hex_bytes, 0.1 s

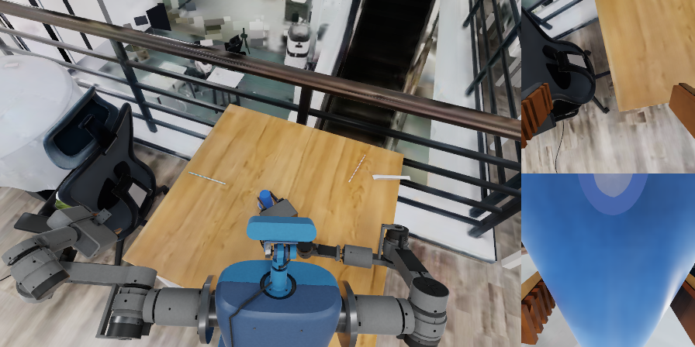R 16 1066 608, -52 6 85, -85 0 -52, 53. L -446 746 340, 0 82 57, 76 37 -54, 68. Camera 1138, 0 82 57, 100 0 0

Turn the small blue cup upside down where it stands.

8228028058008008003FB800800800800800800000
